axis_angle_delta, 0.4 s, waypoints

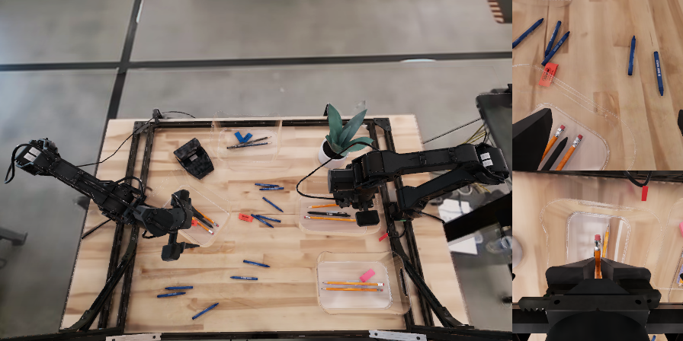R 1 -291 130, -2 -10 -100, -100 -5 3, 7. L -94 185 177, -6 -68 -73, -100 5 3, 79. Camera -307 7 1033, 42 1 -91, -1 -100 -2

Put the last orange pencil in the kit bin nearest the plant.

right position: 0.6 -0.1 -5.8; rotation: 0.07 -0.19 -0.98 4.4; gripper: 0.0
left position: 0.0 0.0 0.0; gripper: 7.9
